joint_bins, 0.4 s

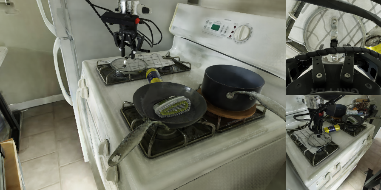R joints 2 27 25 -92 -12 116 -1, 621 261 92, -2 1 -100, 49 -87 -2, 45. Camera 234 -372 351, 51 68 -53, 81 -59 3

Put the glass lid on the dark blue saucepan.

128 128 128 128 127 128 128 127
